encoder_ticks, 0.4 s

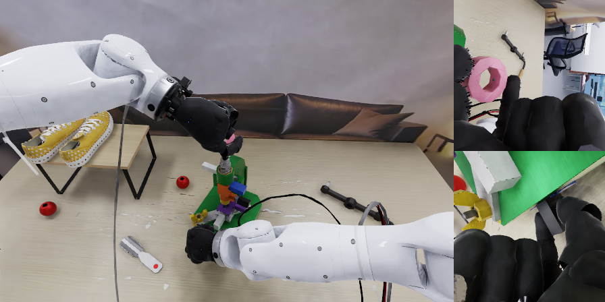R joints -33 -63 -15 -89 -85 -4 8, 396 43 15, 30 -14 -94, -45 -89 -1, 12, tips -35 -138 192, -17 -150 189, -42 -128 96, -29 -131 86, -8 -124 83. L joints -7 -55 12 -79 106 -15 64, 498 -11 345, 54 -32 -78, -49 -87 1, 43, tips -25 123 204, -15 174 190, -28 134 93, -16 135 89, 2 128 78. Camera 83 -17 686, 72 1 -69, 1 -100 -1
1671,1331,1879,1034,1078,2001,2134,12,-35,-138,192,-17,-150,189,-42,-128,96,-29,-131,86,-8,-124,83,1970,1427,2183,1146,3251,1880,2781,43,-25,123,204,-15,174,190,-28,134,93,-16,135,89,2,128,78

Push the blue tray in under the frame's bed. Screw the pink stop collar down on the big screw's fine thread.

1672,1334,1879,1035,1075,2006,2133,15,-38,-135,193,-19,-153,192,-42,-128,96,-29,-131,86,-8,-124,83,1970,1427,2183,1146,3251,1880,2781,0,-25,123,204,-15,174,190,-28,134,93,-16,135,89,2,128,78
